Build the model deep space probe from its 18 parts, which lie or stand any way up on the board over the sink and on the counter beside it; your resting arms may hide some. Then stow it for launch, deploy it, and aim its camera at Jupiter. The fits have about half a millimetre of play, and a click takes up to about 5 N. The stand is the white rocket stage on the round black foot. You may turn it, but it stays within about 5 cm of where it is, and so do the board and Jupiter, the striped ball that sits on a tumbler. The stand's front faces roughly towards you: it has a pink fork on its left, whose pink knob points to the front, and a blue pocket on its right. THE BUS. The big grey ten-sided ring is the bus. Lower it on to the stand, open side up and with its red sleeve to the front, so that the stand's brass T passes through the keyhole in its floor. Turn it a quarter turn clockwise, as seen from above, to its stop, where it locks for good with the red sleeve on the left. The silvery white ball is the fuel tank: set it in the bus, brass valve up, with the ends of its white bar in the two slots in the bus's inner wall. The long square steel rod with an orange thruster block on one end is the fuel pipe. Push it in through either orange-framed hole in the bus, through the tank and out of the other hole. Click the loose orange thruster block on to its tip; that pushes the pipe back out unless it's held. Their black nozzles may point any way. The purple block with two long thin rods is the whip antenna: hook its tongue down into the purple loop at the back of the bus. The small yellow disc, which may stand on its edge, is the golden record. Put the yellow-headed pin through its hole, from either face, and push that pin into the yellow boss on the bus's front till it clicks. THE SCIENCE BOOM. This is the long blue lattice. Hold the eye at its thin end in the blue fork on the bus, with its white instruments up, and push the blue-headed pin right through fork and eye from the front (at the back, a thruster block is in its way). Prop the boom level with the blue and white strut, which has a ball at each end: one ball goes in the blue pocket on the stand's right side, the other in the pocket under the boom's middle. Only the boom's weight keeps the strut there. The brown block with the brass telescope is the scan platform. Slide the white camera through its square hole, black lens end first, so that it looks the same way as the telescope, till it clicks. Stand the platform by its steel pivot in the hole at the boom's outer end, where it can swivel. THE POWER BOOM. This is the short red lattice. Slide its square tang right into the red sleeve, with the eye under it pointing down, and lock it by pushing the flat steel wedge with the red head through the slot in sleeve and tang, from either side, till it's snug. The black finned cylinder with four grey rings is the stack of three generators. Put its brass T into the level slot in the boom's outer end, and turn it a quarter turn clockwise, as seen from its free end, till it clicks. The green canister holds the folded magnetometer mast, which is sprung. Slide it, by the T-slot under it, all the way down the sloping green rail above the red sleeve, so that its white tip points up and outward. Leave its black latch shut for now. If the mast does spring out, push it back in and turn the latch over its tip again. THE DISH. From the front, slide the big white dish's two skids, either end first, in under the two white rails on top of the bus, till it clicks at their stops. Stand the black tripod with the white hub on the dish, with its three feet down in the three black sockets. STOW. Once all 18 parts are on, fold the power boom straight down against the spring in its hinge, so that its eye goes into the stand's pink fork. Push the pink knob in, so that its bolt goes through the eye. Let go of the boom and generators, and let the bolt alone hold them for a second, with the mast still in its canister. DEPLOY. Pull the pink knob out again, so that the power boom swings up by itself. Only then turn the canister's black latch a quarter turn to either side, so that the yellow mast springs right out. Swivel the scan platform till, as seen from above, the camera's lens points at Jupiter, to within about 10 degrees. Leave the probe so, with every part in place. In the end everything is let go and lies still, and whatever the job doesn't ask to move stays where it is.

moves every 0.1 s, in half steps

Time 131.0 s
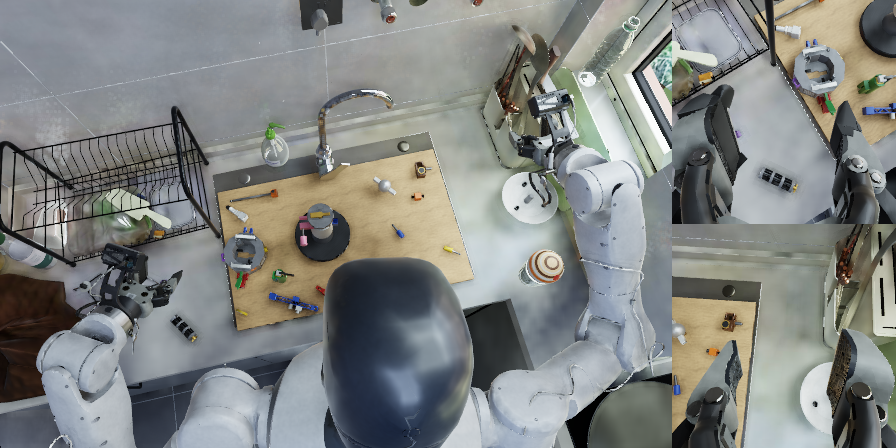C571 R598726373478557579596499527056e631736265 L411738304523561576596499472055e404744195

R504500500499500498477 L563424529493496504479
R500500500500500500492 L563424529495496503493
Re514480489 L562422532496494505500
R490516487506494499500e527484460 L567418532494494506500
R489528474511488495500 L569414532495494503500
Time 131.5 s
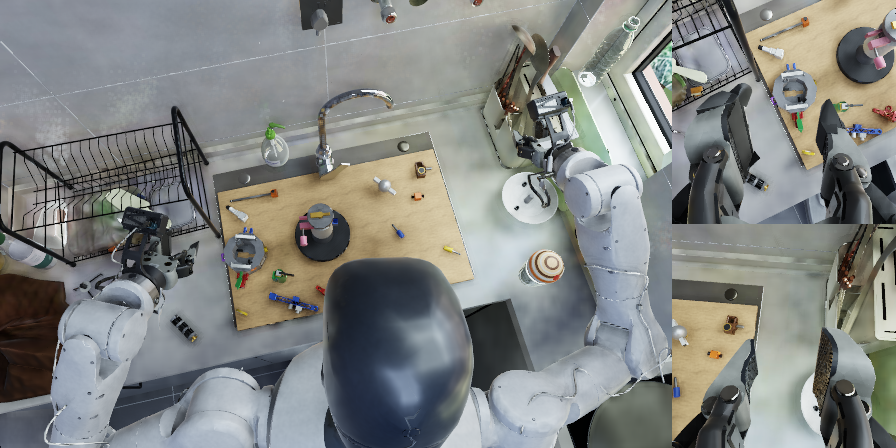C571 R597727372475554580595498530041e634733260 L427718311517567573598497480042e385727215

R480548460512484497500 L561424530497496502500
R477556458515482498500 L553438529497496502500
R476562454514480496500 L546454525495494503500
R475564452513480494500 L544462522495496503500
R477562455511482495500 L539480518497496502500
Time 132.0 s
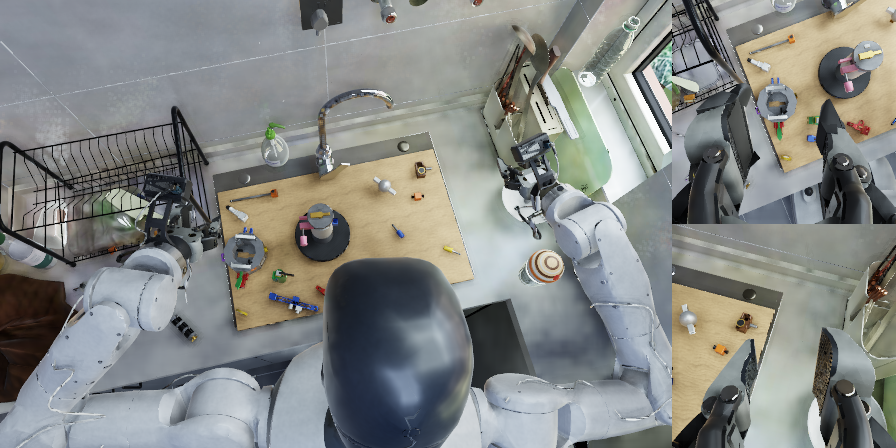C571 R590737363462540583589491545041e641730240 L440705318512570570599498485042e379705235

R478564457509482495500 L537494517497496502500
R477562458510482494500 L537506517496496500500
R473564456511482495500 L538512519496496500500
R467566450515480502500 L545528524494494501500
R464566445518476503500 L552542527494492501500e519428526
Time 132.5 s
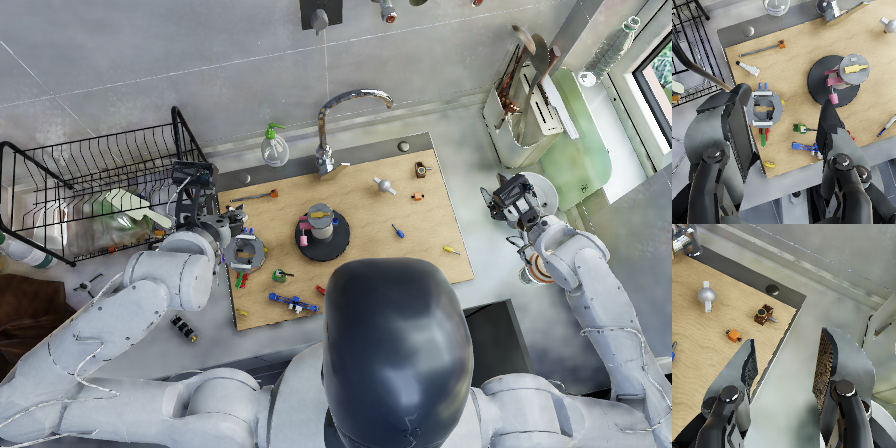C571 R582750352448530580578479559041e640736227 L450708323509572569600497491042e382692244

R469560446513478506500 L550548523492494502500e521428522
R476548449509482506500 L541544521495492503500e524428520
R481540453509484504500 L540542520495494503500
R481540453509484504500 L537542517495494503500
R484536447504484507500 L533540522495492503500
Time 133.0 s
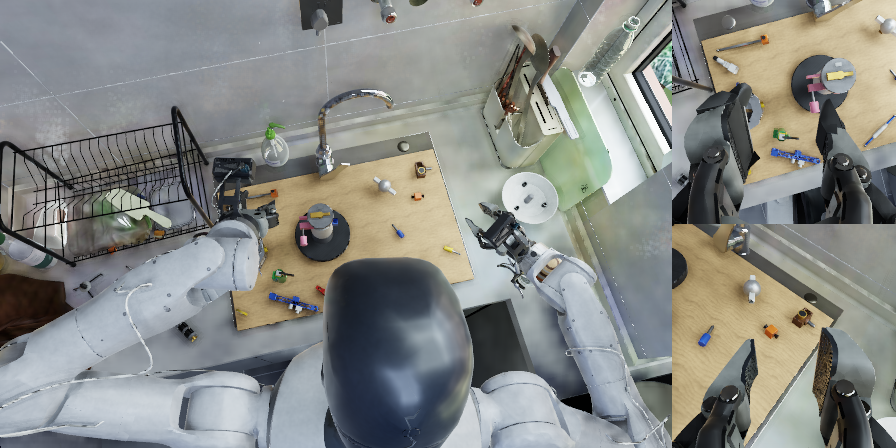C571 R575761339433520571567474570041e633745216 L463719329505575566600496496042e391671248

R486532438499484510500 L538544524495492503500
R485528434500482512500 L542548523492492502500e568428542
R484528432500482512500 L542552523492492502500
R486530428497480511500 L547552527494492501500
R486528424496478512500e503476470 L556558526492492502500e577468572
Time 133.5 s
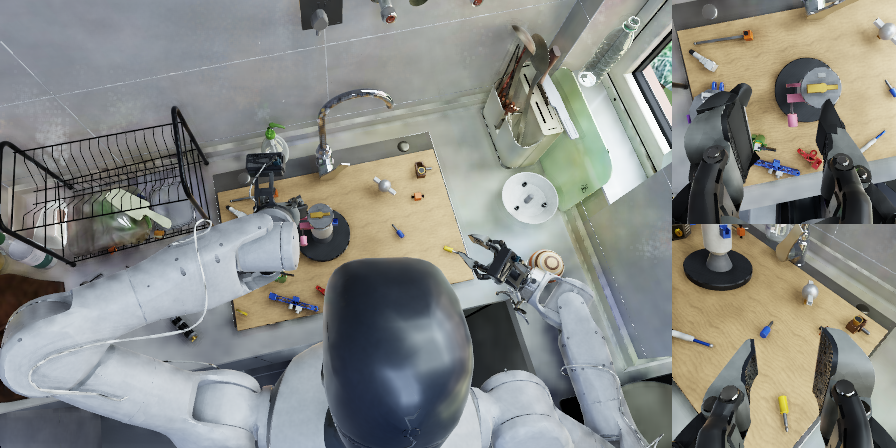C571 R570767321419512557554480581041e629748207 L475731336500578562600497505042e406657260

R487526430496482512500e512464478 L551552525492494502500e579472564
R485528434495482508500 L547546523494494501500
R493518462496490505500 L526526515
R501508490e504490500 L509512504e519492507
Re507492503 Le509490495
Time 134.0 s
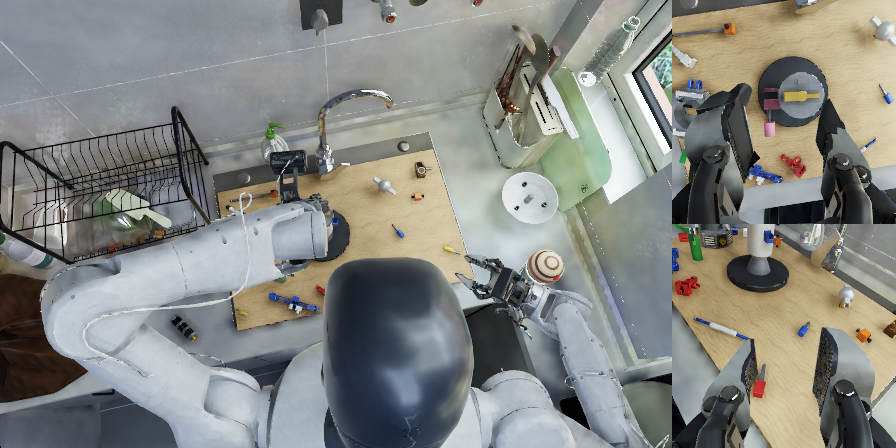C571 R568771311413508549548484587041e630743203 L482738339498581559600497508042e418654269

hold
hold
hold
R526496489497512499500 L474496504503496501500
R549490477493522500500 L450494507506494501500
R575486461490534499500e464450407 L422492511508490505500e478488453
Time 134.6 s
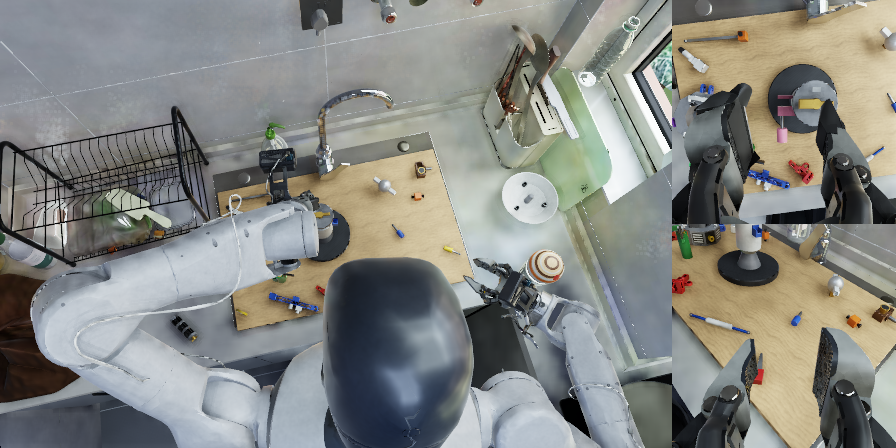C571 R575769309419510558557487581041e626740195 L475737341495579561599498511042e415654266

R590486452488542500500e453434397 L407490513508488505500e480482444
R599488444486544499500 L398486514510486505500
R604488443485546498500 L400488513509486504500
R605484445485548498500 L417492511507488503500e484492456
R605482445486548499500 L433494509506490501500e502484461
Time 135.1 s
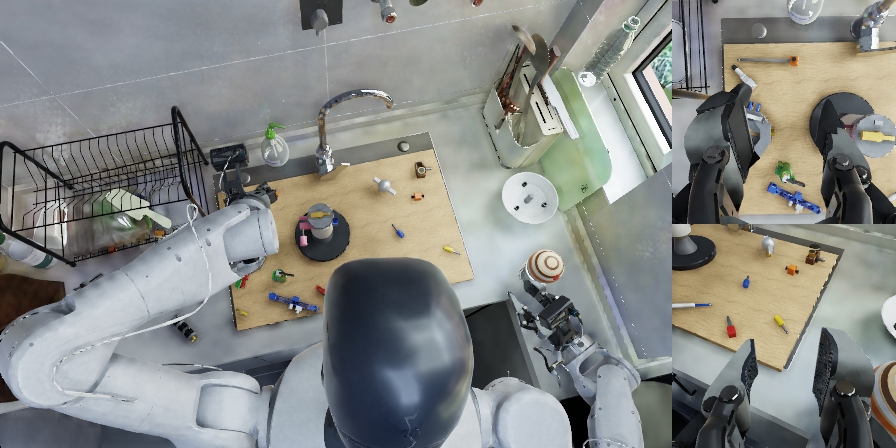C571 R600764296448518583584495554041e610726172 L453734345486574566598499522042e410652254

R602484444486546499500 L462496503504496502500
R600486445485544498500e409478455 L487500498
R584486453489536497500e418500466 Le531476490
R570482464493532497500 Le542468488
R536490482496518498500 L493498500
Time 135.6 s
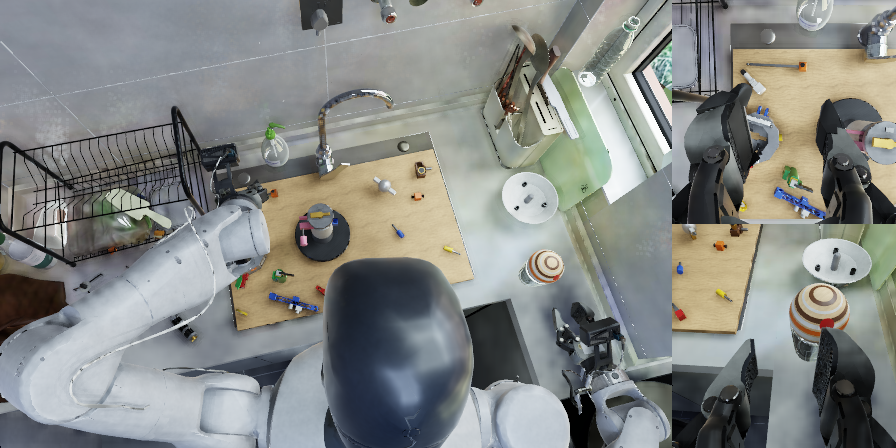C571 R621761285477527594597499524041e593720163 L450734345485573567597500522042e414647250

R509498492e485510498 L496500498
Re493516500
hold
hold
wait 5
L489526493492508502495
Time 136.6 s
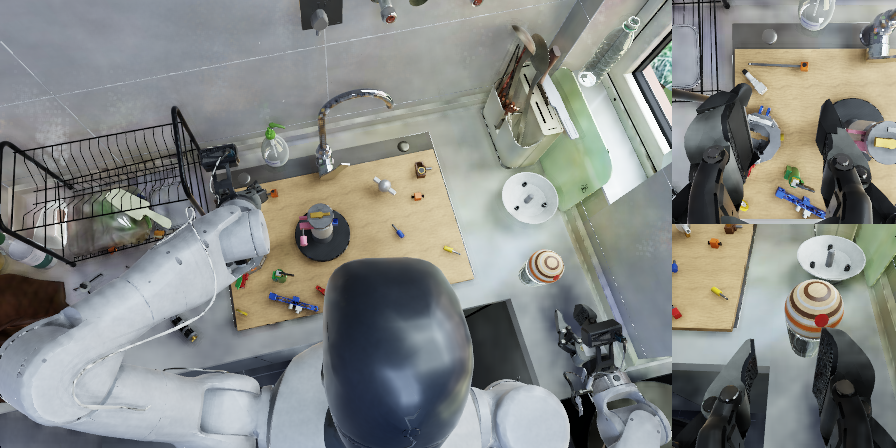C571 R621761285478527594597498523041e591720163 L449734345485573567597500522042e415647250

L479552485485516502495
L465582477479522501500
L459598471475526501500
L451608467472528503500
L451606469473530502500
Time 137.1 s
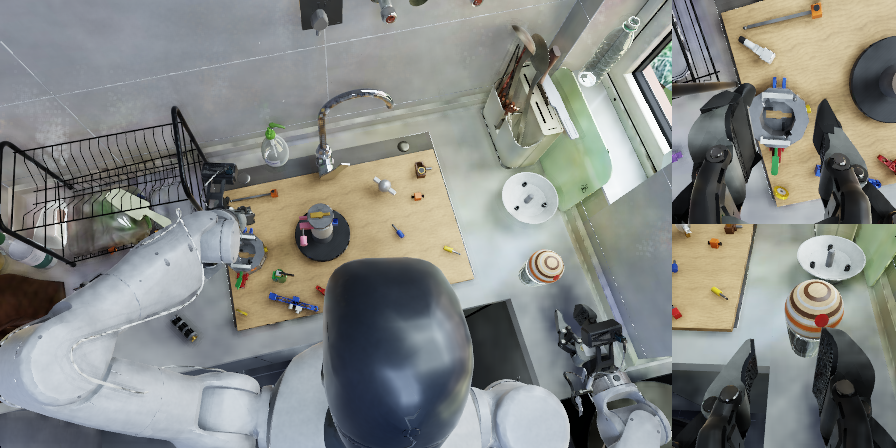C571 R621761285478527594597498523041e591720163 L442754339498584555600504498037e411650252

L448608469473528502500
L448608469473528505500
L448606469473528505500e478546551
L449604470474528504500e473554552
L459588476478524502500
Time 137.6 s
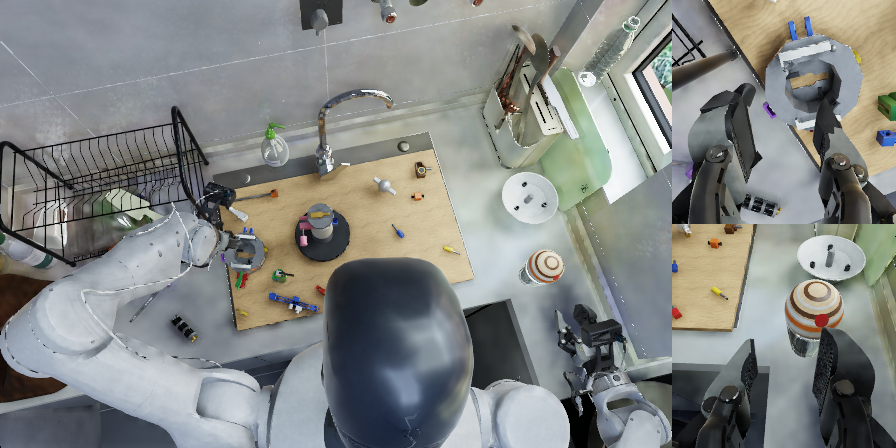C571 R621761285478527594597498523041e591720163 L429782330509595530594502466037e406660265

L466574479480518503500
L480540491489510502500
L493514500
L500500504
hold
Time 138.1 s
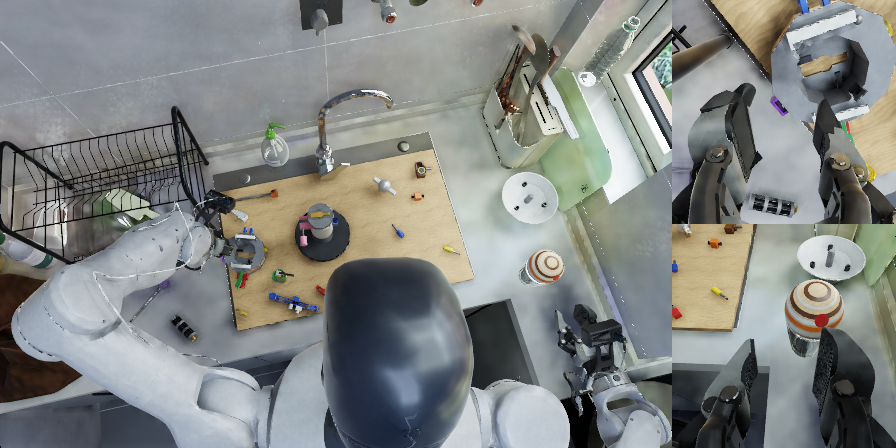C571 R621761285478527594597498523041e591720163 L426789328509597523592501461037e406665270

hold
L504524510
L507548519503500501500
L508556516
L507552512
L504538510
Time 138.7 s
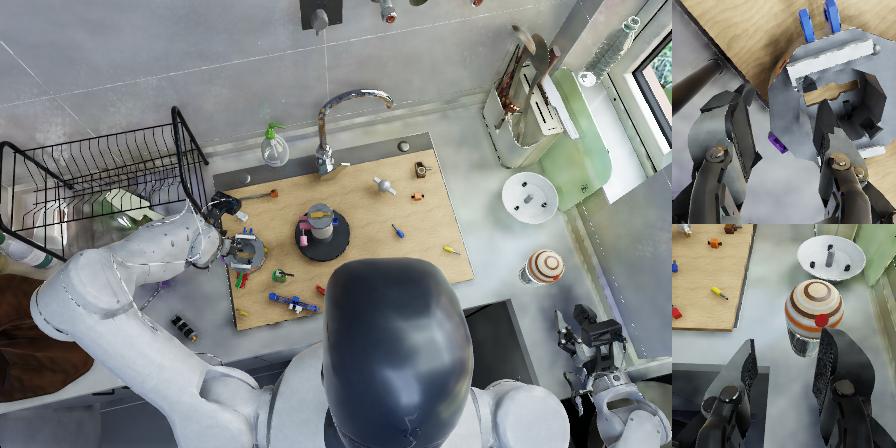C571 R621761285478527594597498523041e591720163 L427799331509597524592501461037e407671277

L501526506
L500512504
L499504503
L500500504
L500498504
hold
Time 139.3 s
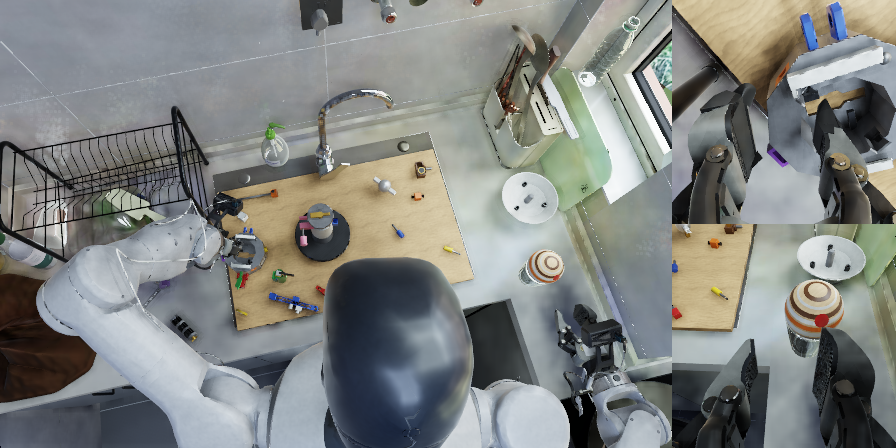C571 R621761285478527594597498523041e591720163 L428802332509597524592501461037e407673279

L499500503501500502463
L499500503501500502463
L501500502500500500478
L502498499500500500478
L503498501500500500478
L501500502
L501500502
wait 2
L501486502
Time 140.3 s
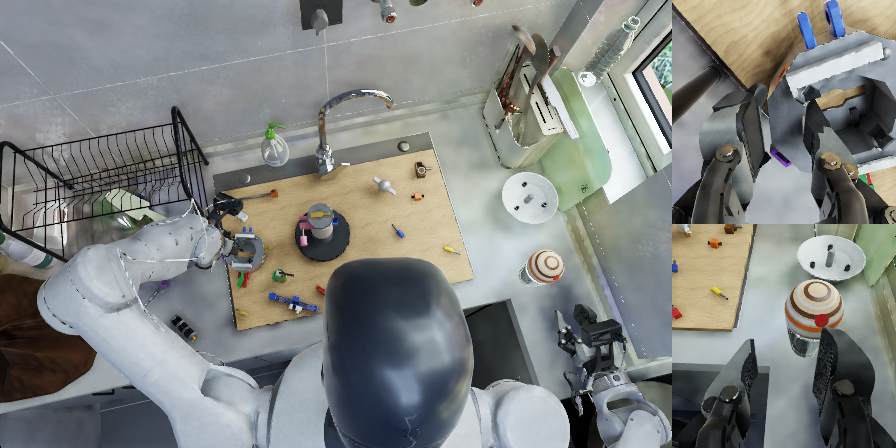C571 R621761285478527594597498523041e591720163 L427802332508597524592502460023e407673279

L501472502
L501456502
L501448502
L501466502
L502486503
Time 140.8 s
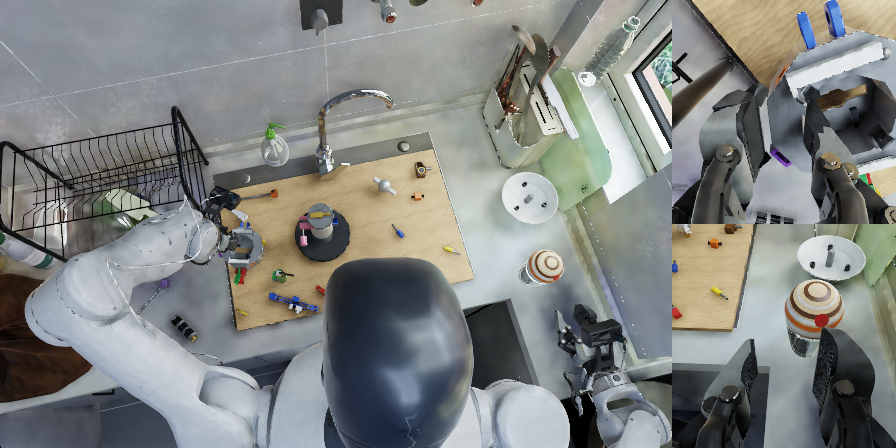C571 R621761285478527594597498523041e591721163 L427793332508597524592502460023e407668275

hold
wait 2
R473502510504492500500
R446504519506486499500
R415502529511480498500
R397502535514476496500e487560510
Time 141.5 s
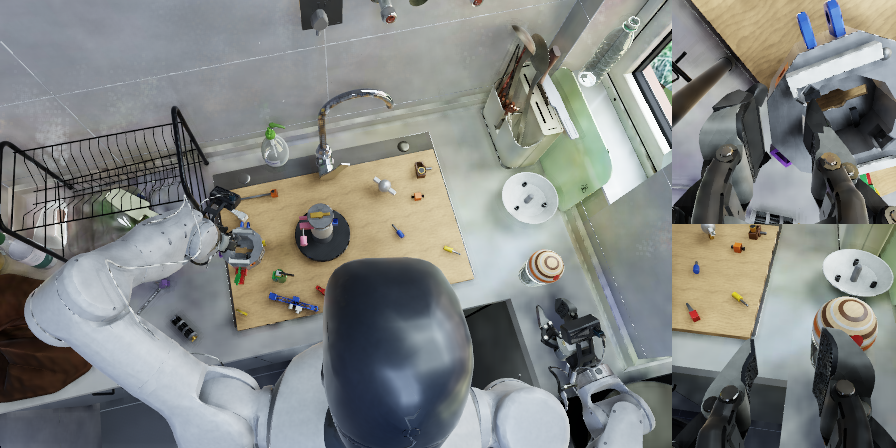C571 R609762289468524592594494534041e591726164 L428793332508597524592502461023e407667275

R388502539515474498500e492562514
R389500540516474499500
R386500540516474499500 L512482497
R384500541517474497500e539532525 L526462496502498499490
R383500539517472497500e555530532 L543436497507496500490
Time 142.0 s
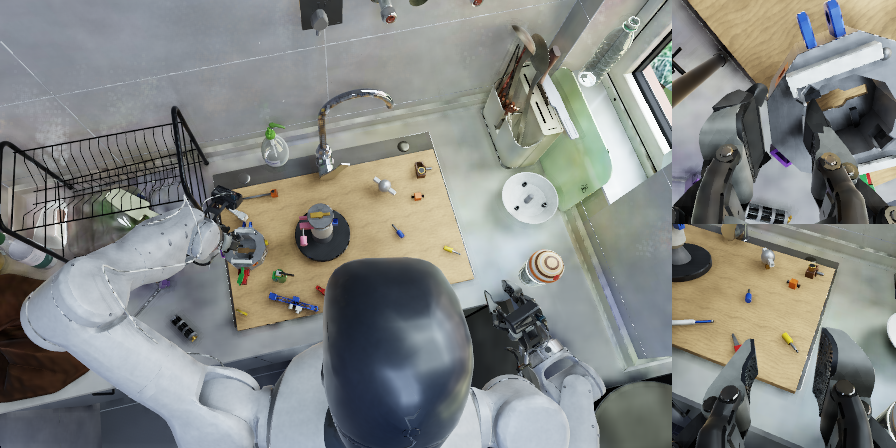C571 R581763299449514585584485553041e594739169 L431788331508597525593502462023e408664272

R378504535515470498500 L553422495507496500490
R382502537515472498500 L562412494507496500490
R382498537515472498500 L561410495507496500490e502466450
R384500536515472498500 L563408496507498500490e500472451
R387504537515472498500e547564588 L566408500509496499490
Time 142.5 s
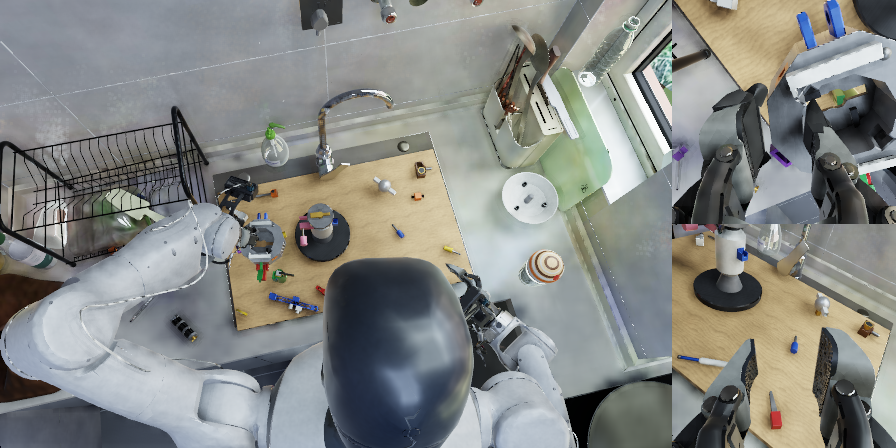C571 R552765308430506572568475568041e605753184 L445767329506595530595504468023e410655262

R385504538514472496500e542566599 L572422510507496500490
R384506536516470495500 L574438518503496501490
R387502537516472495500 L579464533500496500490
R388504539514472496500 L582482546497496499490
R388502536514472496500 L582498548493498500490
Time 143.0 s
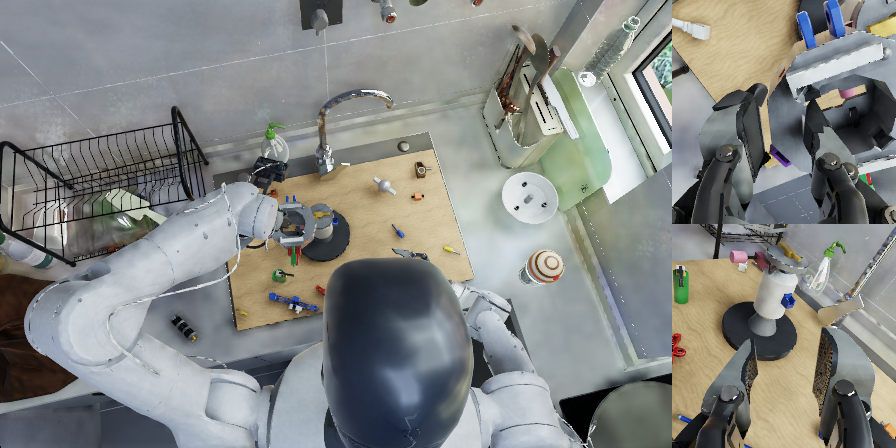C571 R523767317415502553548463580041e608769209 L465756335505596529596503472023e420651266

R392502538516474495500 L582504553493498500490e554520572
R408500533513478499500 L568506545496496500490e544522560
R424498528512482500500 L557506535497498499490
R458500516506492499500e493508549 L529502520
R485498507e505498520 L510500508
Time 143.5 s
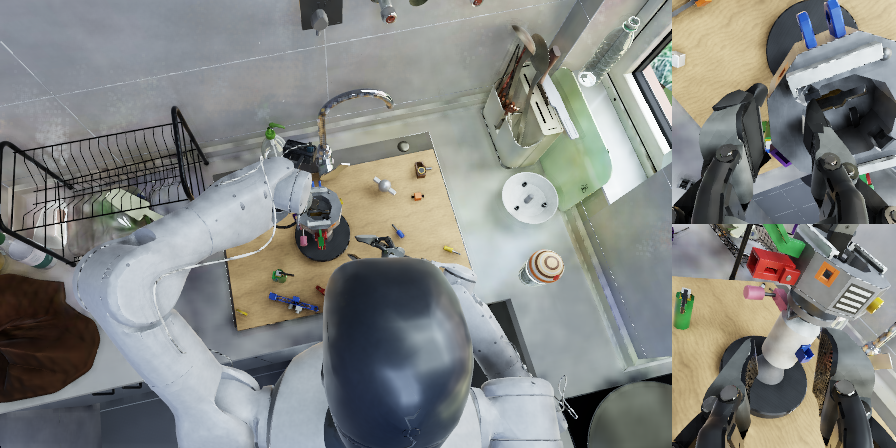C571 R505767323408499540536455582041e602776228 L478757343505597526596502474023e430654278

hold
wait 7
L501502502
L501506502
L501508502
L500508500499500498490
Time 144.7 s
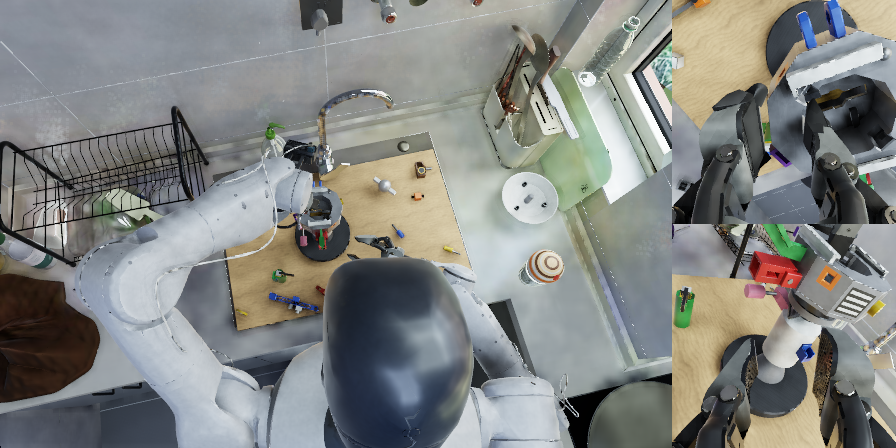C571 R505767323408500540536455582041e603776229 L478758344505597526597502474023e430655279

L500506500
L501506502
L501508502
L500508500
L499504498
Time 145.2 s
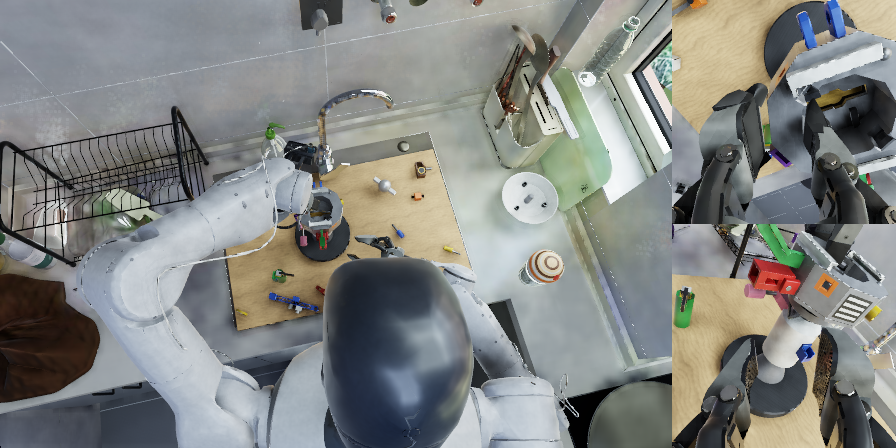C571 R505767323408500540536455582041e603776229 L478760344505597526597502474023e430655279

hold
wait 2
L499504498
L500506500
L500508500
L499510498
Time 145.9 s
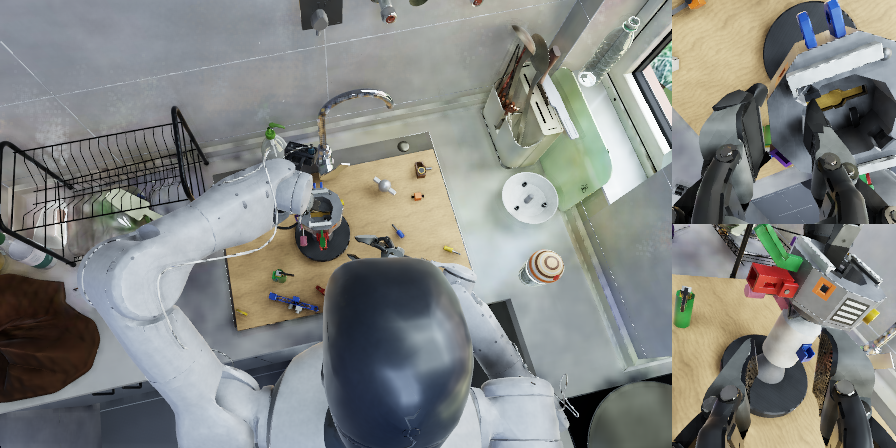C571 R505767323408500540536455582041e603776229 L479761344505596526597501474023e430656280

L497510499
L499510498
L500506500
hold
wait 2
L500504500
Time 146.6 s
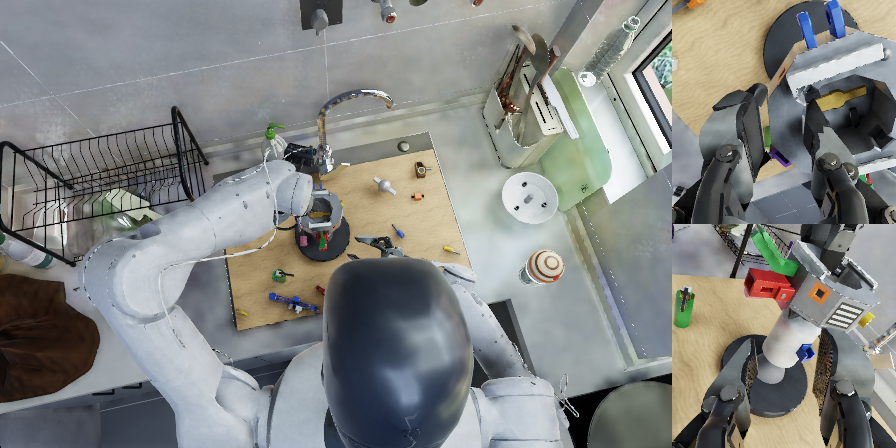C571 R505767323408500540536455582041e603776229 L478762344505597526597501474023e430656280

L500506500
L500504500
hold
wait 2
L500502504500512500490
L502500508500526500490
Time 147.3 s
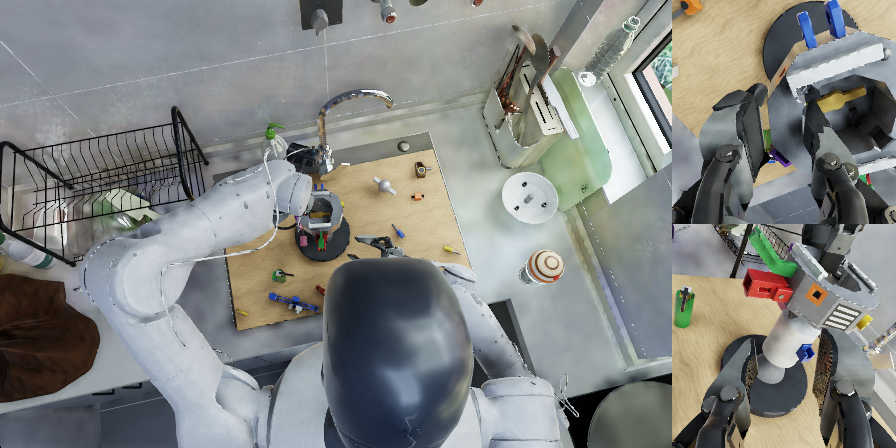C571 R505767323408500540536455582041e603776229 L479762344507596525595501467023e430657281

L502500511498532501490
L503502512498534501490
L506502513500536500490
L505500511500536500490
L505500511500534500490
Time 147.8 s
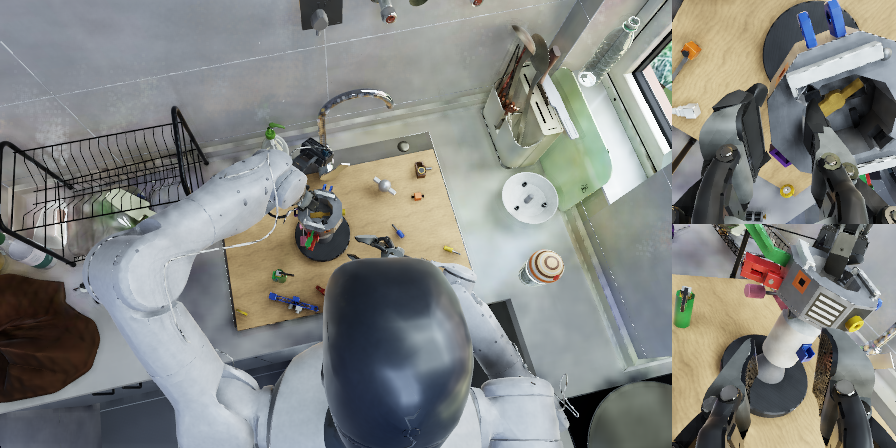C571 R505767323408500540536455582041e603776229 L480762347515596521578501438023e430659283

L505502511500534500490
L507502512500536500490
L506500510500532500490e493520516
L504500507500520500490e493516511
L506502506500518500490
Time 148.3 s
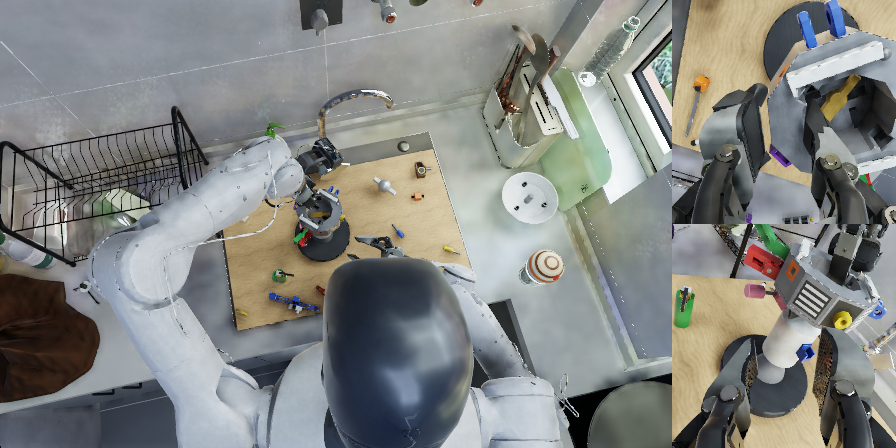C571 R505767323408500540536455582041e603776229 L482762350521596516558501419023e430662285

L506502506500524500490
L506500506500524500490
L506500506501520502490
L506502506501520502490
L506502506500520500490
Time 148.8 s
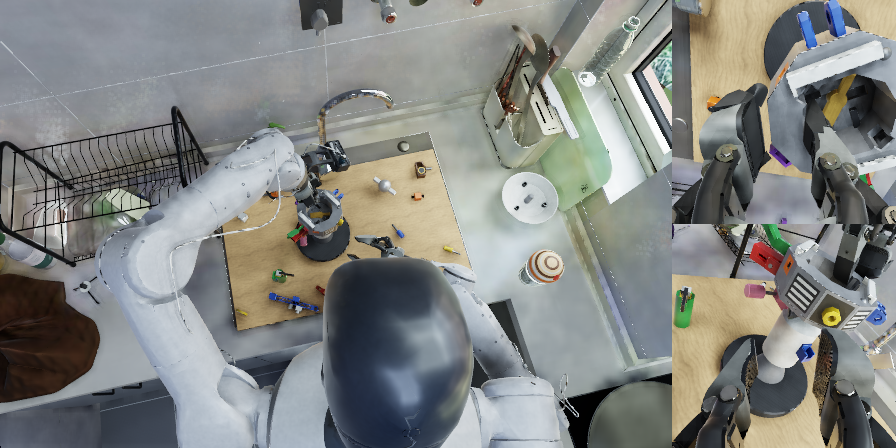C571 R505767323408500540536455582041e603776229 L484762351524596511540501408023e431664288

L503500505500516500490
L505500504500516500490
L505502504500518500490
L506502506501520502490
L505500504501516502490
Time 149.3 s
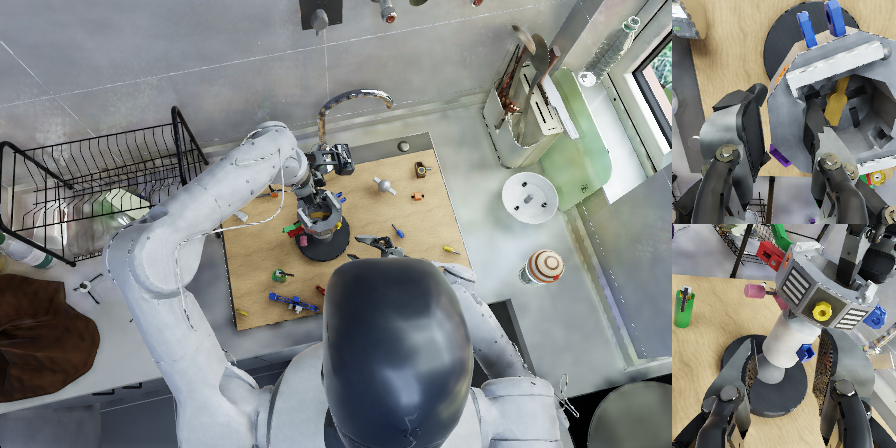C571 R505767323408500540536455582041e603776229 L485762351525596507524501403023e432666290

L505500504500516500490e495518510
L505500504500518500490e493520511
L505500504500518500490
L502500503500510500490
L500500504
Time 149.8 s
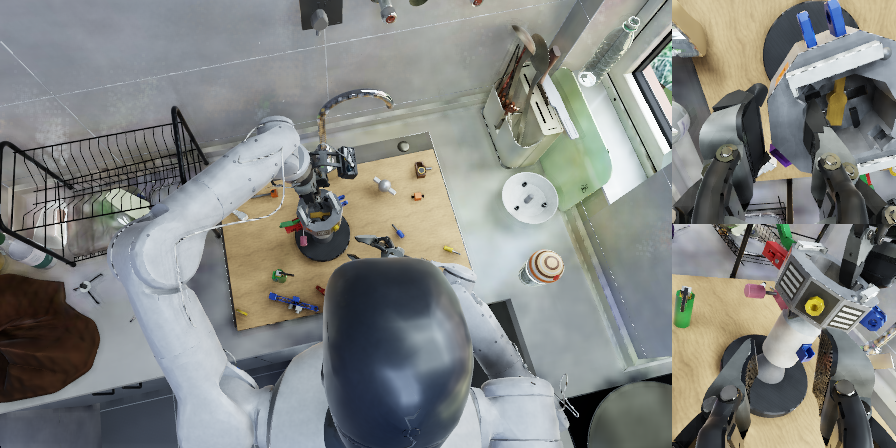C571 R505767323408500540536455582041e603776229 L486762352526596503511500401023e432669291

L498500504
L498500504
L498500504
L498500504
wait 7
L498500504501500502514
L498500504501500502509
L499500503503498501506
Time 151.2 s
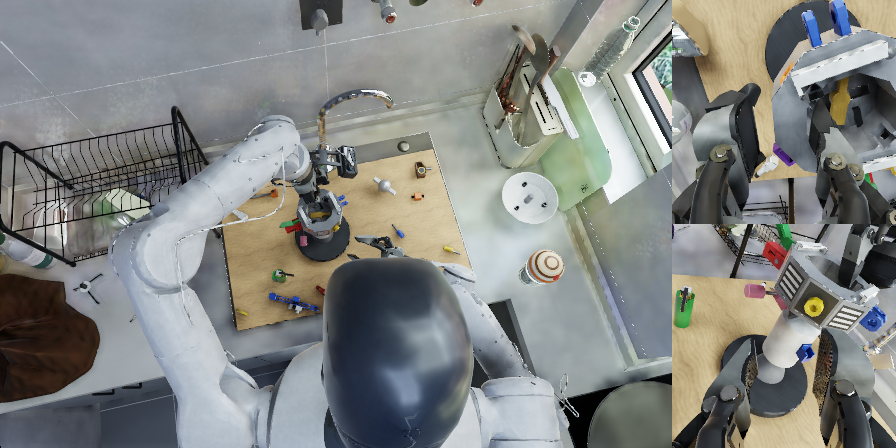C571 R505767323408500540536455582041e603776229 L486762352526597504511501401031e432669292

hold
hold
hold
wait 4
L496484500
L490466499
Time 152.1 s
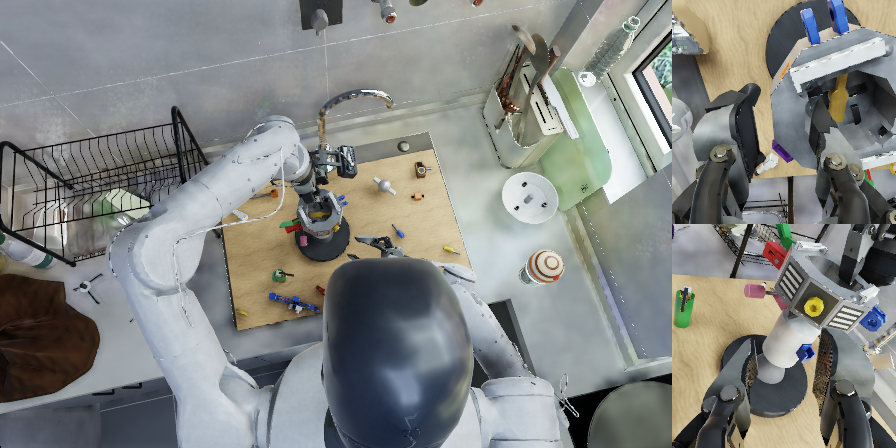C571 R505767323408500540536455582041e603776229 L486760352526597504511501401031e431668291

L486454499
L486450499500496500500
L488470496498486501500e480492487
L491490494500478500500e479498489
L496500486499468498500
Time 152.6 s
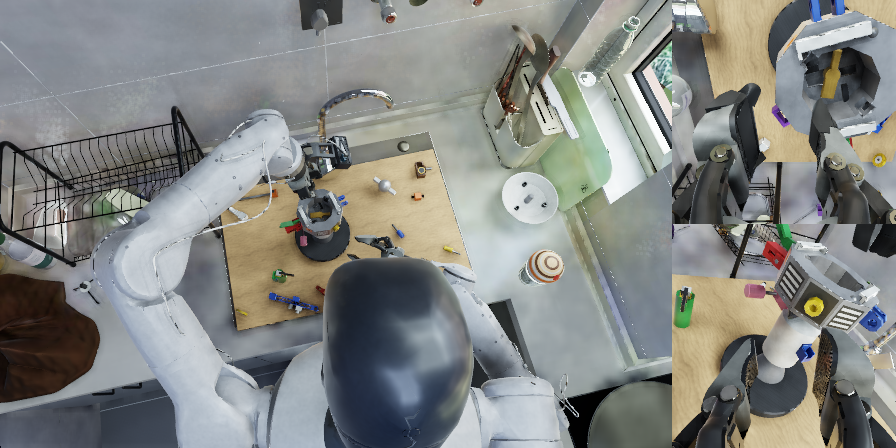C571 R505767323408500540536455582041e603776229 L483753351525596508524502403031e427665287

L493500485498460501500
L488500484498454501500
L488502481498452501500
L488502481498454501500
L488502481498454501500e485492483
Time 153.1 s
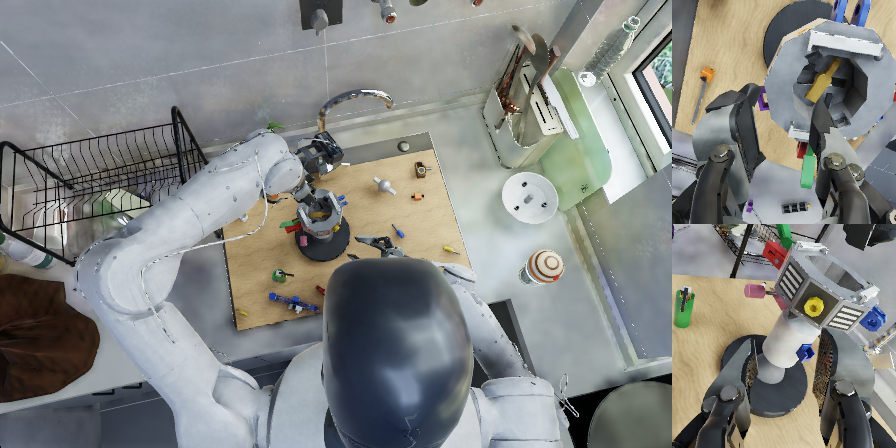C571 R505767323408500540536455582041e603776229 L481753348519597518563502423031e425660282

L488502481500452500500e483494484
L495500480500454500500
L495500480500454500500
L494500483500454500500
L494502483497456499500
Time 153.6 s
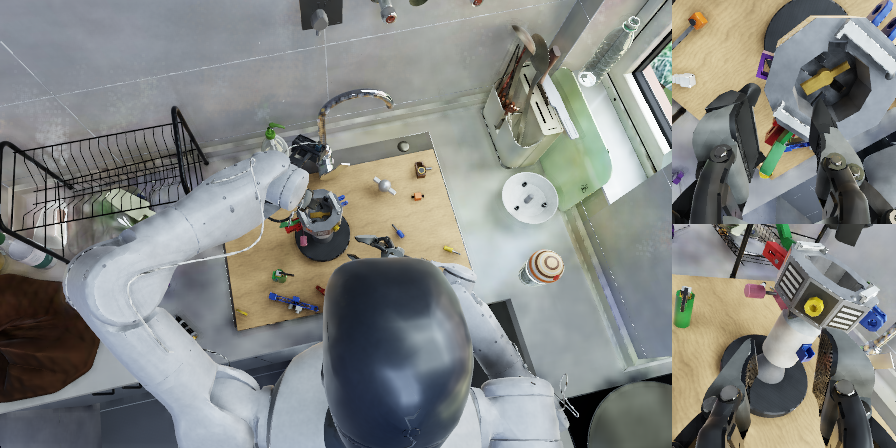C571 R505767323408500540536455582041e603776229 L479753343509597524591502459031e423658278

L494500483500456500500
L496500486500464500500
L499500487499472498500
L499500494500486500500
L502500496
